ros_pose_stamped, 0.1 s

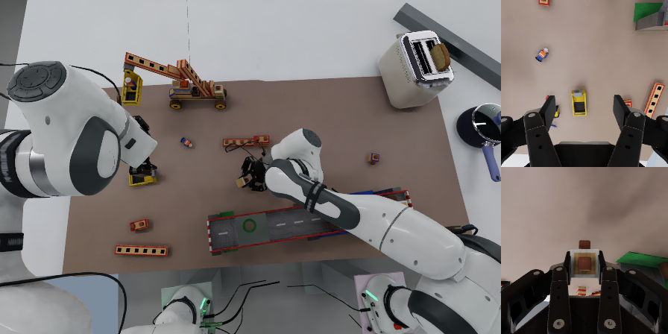R 473 151 60, -20 58 -79, -93 -36 -4, 32. L 509 391 336, 1 -1 -100, -100 -9 -1, 68. Camera 324 140 934, 23 -2 -97, -5 -100 1
right_pose: {position: {x: 0.4726, y: 0.1512, z: 0.0602}, orientation: {x: -0.784, y: 0.528, z: 0.259, w: 0.198}}
right_gripper: {position: 0.0317}
left_pose: {position: {x: 0.5086, y: 0.3908, z: 0.3361}, orientation: {x: 0.738, y: -0.675, z: 0.004, w: 0.000}}
left_gripper: {position: 0.0677}

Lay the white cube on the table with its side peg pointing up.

right_pose: {position: {x: 0.4772, y: 0.1390, z: 0.0637}, orientation: {x: -0.823, y: 0.527, z: 0.160, w: 0.137}}
right_gripper: {position: 0.0000}
left_pose: {position: {x: 0.5060, y: 0.3959, z: 0.3368}, orientation: {x: 0.731, y: -0.682, z: 0.001, w: 0.001}}
left_gripper: {position: 0.0683}
